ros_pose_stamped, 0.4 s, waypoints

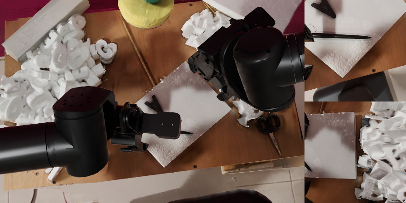R 367 -134 212, 0 0 -100, -88 -47 0, 73. L 289 42 143, -9 -24 -97, -94 35 0, 33. Camera 160 51 1056, 22 -5 -97, -23 -97 0
right_pose: {position: {x: 0.3666, y: -0.1337, z: 0.2116}, orientation: {x: 0.857, y: -0.515, z: 0.000, w: 0.000}}
right_gripper: {position: 0.0725}
left_pose: {position: {x: 0.2895, y: 0.0418, z: 0.1425}, orientation: {x: 0.565, y: -0.815, z: 0.073, w: 0.106}}
left_gripper: {position: 0.0327}

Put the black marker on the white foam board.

right_pose: {position: {x: 0.3665, y: -0.1336, z: 0.2115}, orientation: {x: 0.857, y: -0.516, z: 0.000, w: 0.000}}
right_gripper: {position: 0.0726}
left_pose: {position: {x: 0.2796, y: 0.0706, z: 0.1605}, orientation: {x: 0.563, y: -0.817, z: 0.074, w: 0.106}}
left_gripper: {position: 0.0337}
